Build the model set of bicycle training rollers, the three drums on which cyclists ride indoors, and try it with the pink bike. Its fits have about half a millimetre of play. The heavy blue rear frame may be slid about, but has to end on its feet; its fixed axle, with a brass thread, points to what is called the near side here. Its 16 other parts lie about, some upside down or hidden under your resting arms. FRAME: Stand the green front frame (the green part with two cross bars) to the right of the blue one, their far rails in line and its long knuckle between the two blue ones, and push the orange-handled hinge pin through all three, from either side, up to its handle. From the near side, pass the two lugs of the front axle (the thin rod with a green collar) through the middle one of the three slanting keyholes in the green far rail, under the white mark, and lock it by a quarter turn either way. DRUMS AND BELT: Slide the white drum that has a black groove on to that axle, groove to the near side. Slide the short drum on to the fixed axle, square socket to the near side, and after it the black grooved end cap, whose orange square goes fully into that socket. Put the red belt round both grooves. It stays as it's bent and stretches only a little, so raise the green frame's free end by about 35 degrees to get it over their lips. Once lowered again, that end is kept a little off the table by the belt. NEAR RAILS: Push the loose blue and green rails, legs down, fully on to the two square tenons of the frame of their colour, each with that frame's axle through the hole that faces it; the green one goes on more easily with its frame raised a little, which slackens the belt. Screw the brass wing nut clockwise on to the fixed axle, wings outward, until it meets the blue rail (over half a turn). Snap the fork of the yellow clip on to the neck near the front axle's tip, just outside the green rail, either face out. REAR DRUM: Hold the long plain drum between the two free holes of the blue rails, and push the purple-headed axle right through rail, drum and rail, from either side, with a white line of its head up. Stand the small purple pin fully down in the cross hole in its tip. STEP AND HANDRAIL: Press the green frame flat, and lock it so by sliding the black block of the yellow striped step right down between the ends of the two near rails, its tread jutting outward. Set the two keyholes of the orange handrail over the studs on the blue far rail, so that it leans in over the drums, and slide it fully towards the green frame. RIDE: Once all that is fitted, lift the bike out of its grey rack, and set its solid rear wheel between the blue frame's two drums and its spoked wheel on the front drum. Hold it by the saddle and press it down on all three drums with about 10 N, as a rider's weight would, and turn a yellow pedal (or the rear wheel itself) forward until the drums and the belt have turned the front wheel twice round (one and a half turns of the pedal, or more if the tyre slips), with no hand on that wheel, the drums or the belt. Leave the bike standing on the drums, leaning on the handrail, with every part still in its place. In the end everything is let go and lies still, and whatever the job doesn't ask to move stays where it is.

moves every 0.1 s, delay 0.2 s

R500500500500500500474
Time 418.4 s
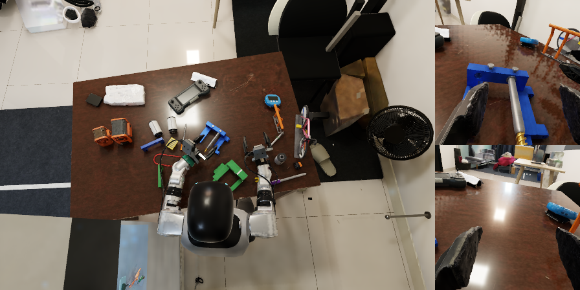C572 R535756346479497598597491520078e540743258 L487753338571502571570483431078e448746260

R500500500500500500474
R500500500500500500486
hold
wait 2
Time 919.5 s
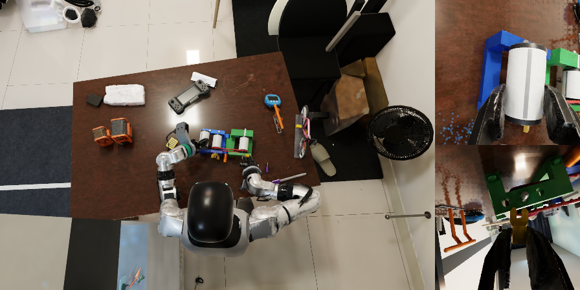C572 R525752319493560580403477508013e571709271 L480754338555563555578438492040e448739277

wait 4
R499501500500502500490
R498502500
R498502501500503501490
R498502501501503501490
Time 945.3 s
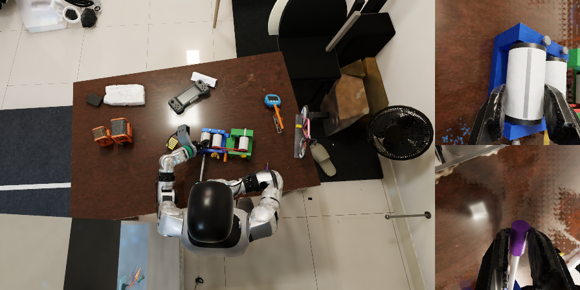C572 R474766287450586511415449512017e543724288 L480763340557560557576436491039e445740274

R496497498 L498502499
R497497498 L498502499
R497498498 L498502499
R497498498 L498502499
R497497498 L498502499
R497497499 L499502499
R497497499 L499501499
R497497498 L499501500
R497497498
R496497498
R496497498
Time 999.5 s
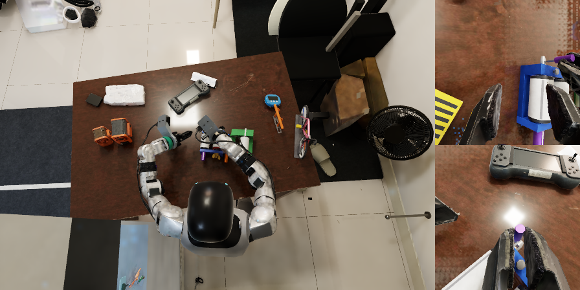C572 R479752356446551567574492566009e533723291 L461755346556561556577437492049e433728281

R502503500
R502504499
R503505499
R502504499
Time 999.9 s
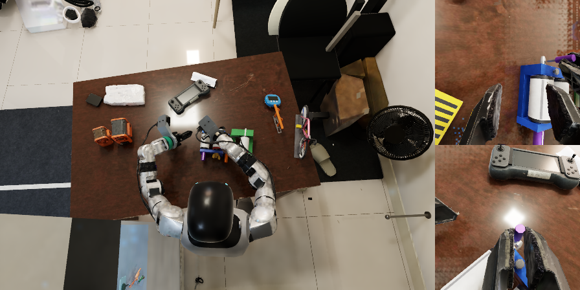C572 R479752356446550567575492566009e534723291 L461755346556561556577437492049e433728281

R502504499
R502504499
R502504499
R502504499
R502504499
R502503499
R501502500
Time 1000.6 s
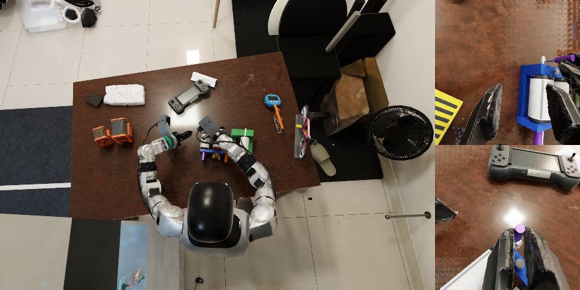C572 R479752356446550567575492566009e534723291 L461755346556561556577437492049e433728281

hold
hold
hold
hold
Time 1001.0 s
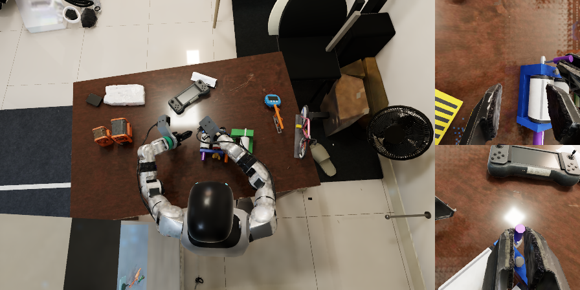C572 R479753356446551567575493566009e534723291 L461755346556561556577437492049e433728281

R501500500
hold
hold
R502500500
R502501500
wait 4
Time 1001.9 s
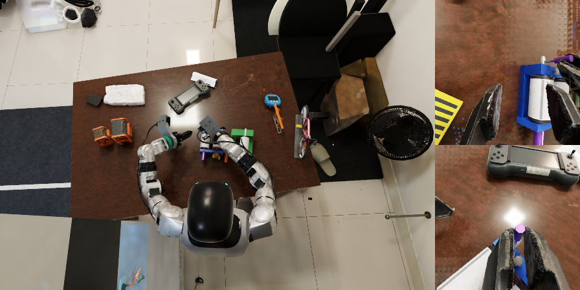C572 R480753356446550567575493566009e534723291 L461755346556561556577437492049e433728281

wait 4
R501501500
hold
R500501500
R500502501
R500502501
R501503501
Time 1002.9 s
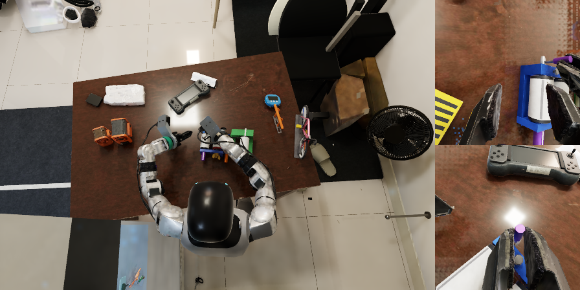C572 R480754355446550567575493566009e534724290 L461755346556561556577437492049e433728281

R500503500
R500502500
hold
hold
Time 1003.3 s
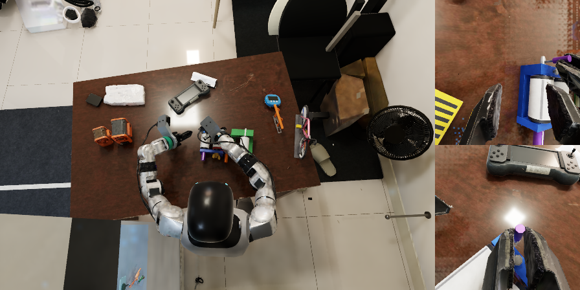C572 R480754356446550567575493566009e534724290 L461755346556561556577437492049e433728281

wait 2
R500502500
R500502500
R500503500
R500503500
R500503500
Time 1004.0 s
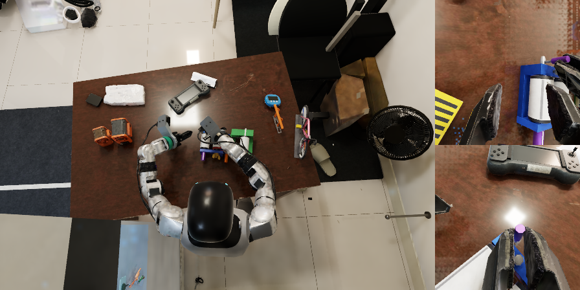C572 R480755356446551567575493566009e534724290 L461755346556561556577437492049e433728281

R500502500
R500503500
R500503500
R500502500
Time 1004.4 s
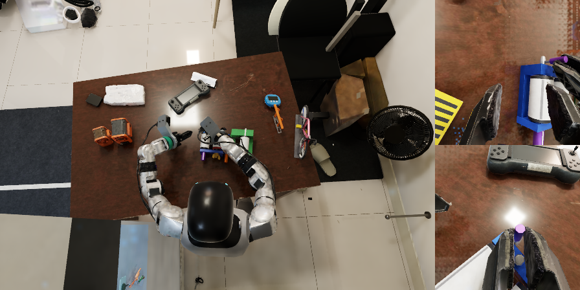C572 R480755356446551567575493566009e534724290 L461755346556561556577437492049e433728281

hold
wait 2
R500502500
R500503500
R500503500
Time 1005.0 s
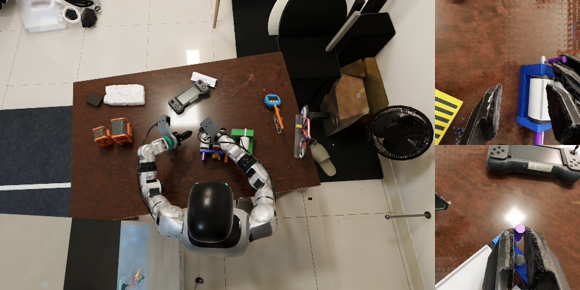C572 R480756356446551567575493566009e534724290 L461755346556561556577437492049e433728281

R500503500
R500503500
R500503500
R501502500500500504492
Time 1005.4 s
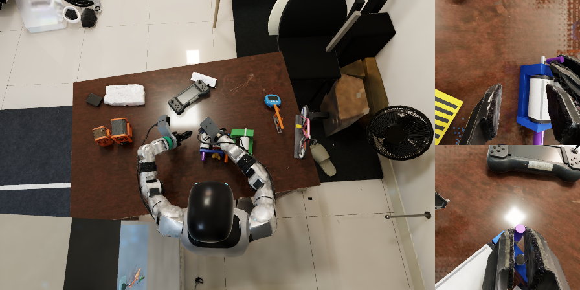C572 R480757356446551567575493566009e533724290 L461755346556561556577437492049e433728281

R501501500500500507492
R502499501501500509492
R502498501501500509492
R502498501501500509492
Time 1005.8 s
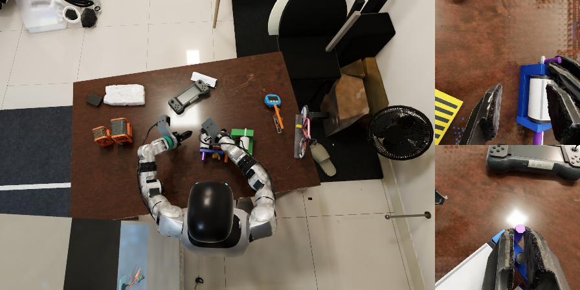C572 R480758356444548568575496566009e534726289 L461755346556561556577437492049e433728281

R503498501501500509492
R502498501500500506492
R501498501500500503492
hold
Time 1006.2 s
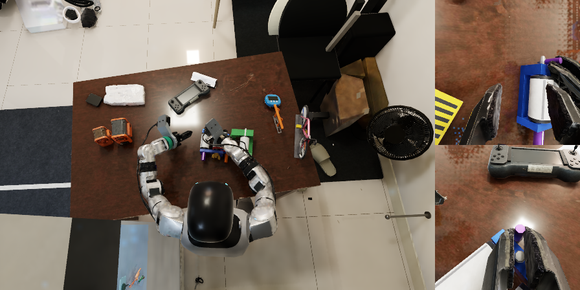C572 R481758356439541568575502566009e534727288 L461755346556561556577437492049e433728281

hold
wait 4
R501499500500500501514
R501500500500500501508
hold
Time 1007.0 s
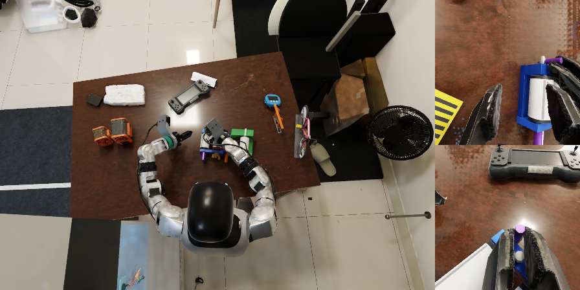C572 R481757356439541568575503566010e535727287 L461755346556561556577437492049e433728281

hold
hold
hold
hold
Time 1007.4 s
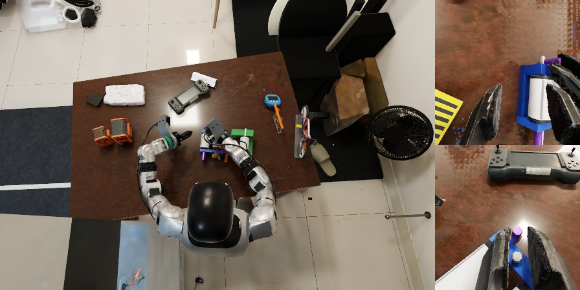C572 R481757356439540568575503566017e535728287 L461755346556561556577437492049e433728281

hold
hold
hold
hold
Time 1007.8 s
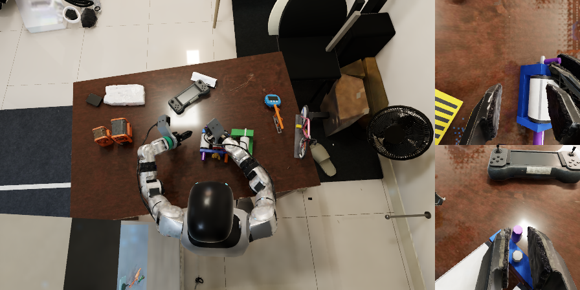C572 R481757356439540568575504566017e535728287 L461755346556561556577437492049e433728281

hold
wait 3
R499500500500500500504 L500500500500500500513
L500500500500500500513
L500500500500500500508
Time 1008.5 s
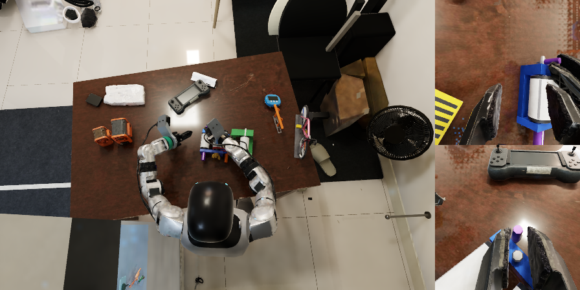C572 R481757356438540568575504566018e535728287 L461755346556561556577437492054e433728281

hold
hold
hold
hold
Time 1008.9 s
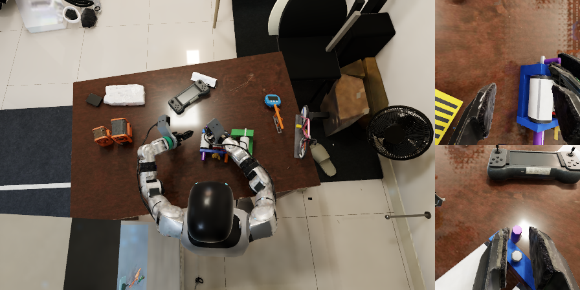C572 R481757356439540568575504566020e535728287 L461755346556561556577437492062e433726282

R502497497 L499495501501506505500
R505494494 L497490501501512510500
R505491491 L496491500501516514500
R506489492 L496494498500516515500
R507487493 L495496497499516516500
R508486493 L494496498500516516500
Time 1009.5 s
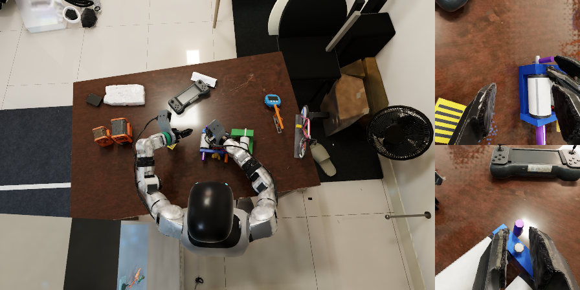C572 R483756353438541567575504566020e538728286 L460750348557565551581446478062e431720285

R513486491502498501500 L493498497500516516500
R517487490503496502500 L492500497500516515500
R522489489505494503500 L491500498500516515500
R523489488506491504500 L490501498500516515500
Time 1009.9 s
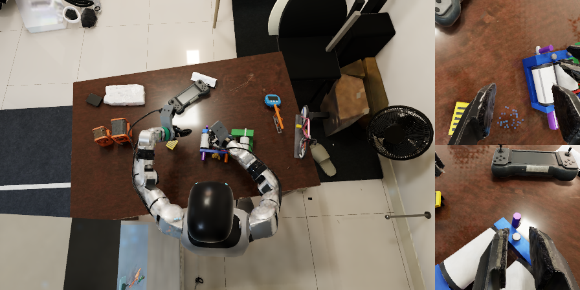C572 R487753350438541567574503567020e544728284 L459746347555573540583460460062e431711289

R525488488507490504500 L490502498500516516500
R526487489507490504500 L490503498501516516500
R525489489507490503500 L489504498501517515500
R526489490507491503500 L490505498501517514500
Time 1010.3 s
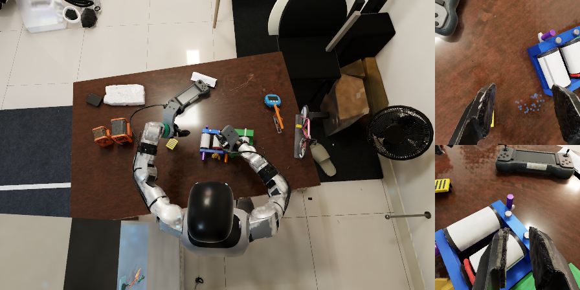C572 R495752345430537561567503574020e553728279 L458745347550581530578474443062e433705292

R525490490507491502500 L489505498501517515500
R527492490506492502500 L491505497501517514500
R526494490505493501500 L491506497501518514500
R526495490504494501500 L491506498502518514500
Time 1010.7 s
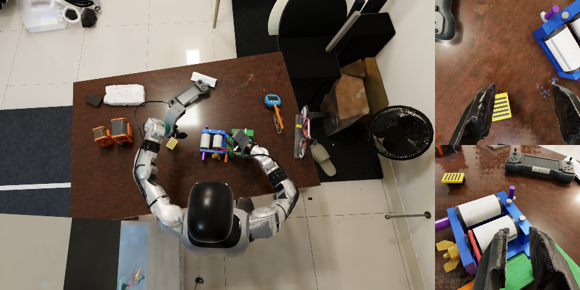C572 R504750340422531554557501582020e559726275 L455747345542588521566486427062e434702293

R525495491503494500500 L491505499502518514500
R525496491502494500500 L492505499502518514500
R524496491502495500500 L491504499502518514500
R523497490501495500500 L491504498502518514500
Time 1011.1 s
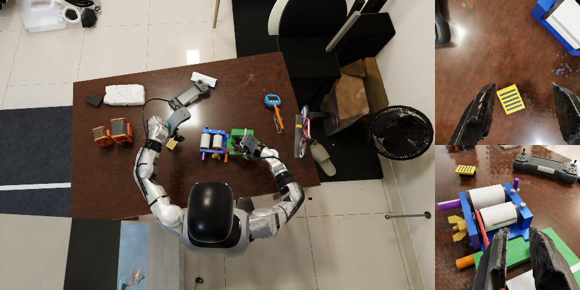C572 R512750335417530546548498588020e563724271 L453750343531594513547497412062e435702294

R522497490501496499500 L492504498502518514500
R521498491500496499500 L492504499502518514500
R521498491499497498500 L491503500502518514500
R521499491499497498500 L491503500502517514500
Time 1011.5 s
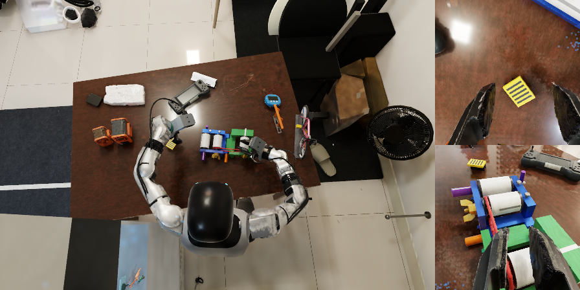C572 R518750331414531540541498591020e566723269 L451752341519598508526503403062e435701294

R521499490499497498500 L491503499502518514500
R520499490499496498500 L491503499502518514500
R521499490499497498500 L491503500502518514500
R522499490499497498500 L491503500502518513500
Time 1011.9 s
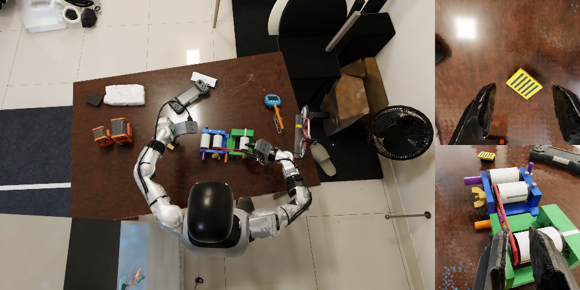C572 R523750327412534534536500593020e567721268 L449754340507600506506506400062e435701294

R518500493500498498500 L491502501502518513500e500492500
R515500495 L491502501502518513500e500492500
R511500498 L492504500502517514500
R508501500 L492505498502517513500
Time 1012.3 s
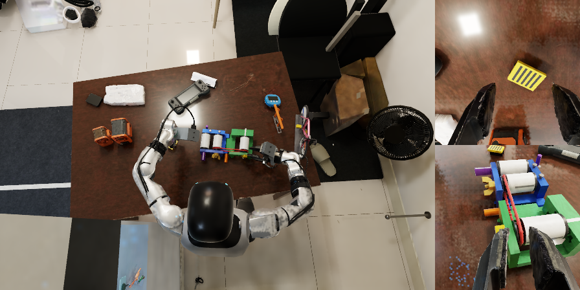C572 R527751324411536529531501595020e568720267 L447756339494600507482506402062e435700293

R507501502 L491503501503518514500
R506501502 L491502502503518514500
R505501501 L492502503503515512500
R504501501 L494501503503512509500
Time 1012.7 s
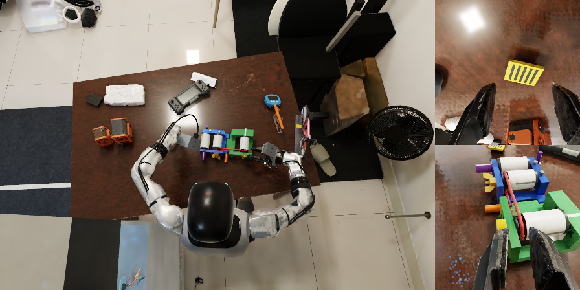C572 R529752323411536529531501595020e568720266 L445759337480597510457501410062e434699293

R504502501 L495501504502506505500
R505503501 L496501505502502503500
R505503500 L497502506
R504503501 L497503506
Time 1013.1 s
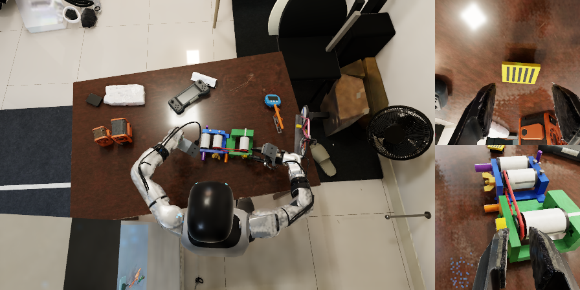C572 R529752323411536529532501595020e568721267 L444760336475596513448498415062e434699293

R504502501 L497501505
R504501500 L497499505
R504500500 L497498505
R504499500 L497498505
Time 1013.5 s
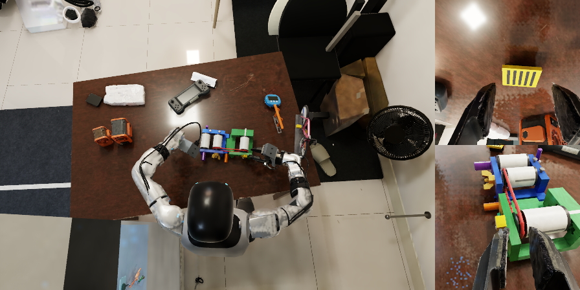C572 R529753323411536529532501595020e568721267 L444762336475596513448498415062e434700293

R504500500 L497498505
R504500500 L497498505
R504500500 L497498505
R504500500 L497498505
R504500500 L498498503
R504500500 L499499502
R503500500 L500499502
